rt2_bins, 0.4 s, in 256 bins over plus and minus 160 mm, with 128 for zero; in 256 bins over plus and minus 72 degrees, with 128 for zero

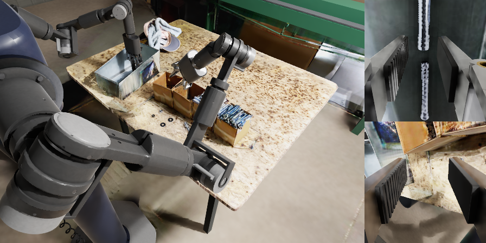R 490 -77 213, 6 67 -74, -6 -74 -67, 38. L 539 308 47, 0 1 -100, 20 -98 -1, 27. Camera 9 -657 766, 46 52 -72, 75 -67 0

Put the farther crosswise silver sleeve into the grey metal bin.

0 128 128 128 128 128 128 119 128 128 203 128 128 128 161
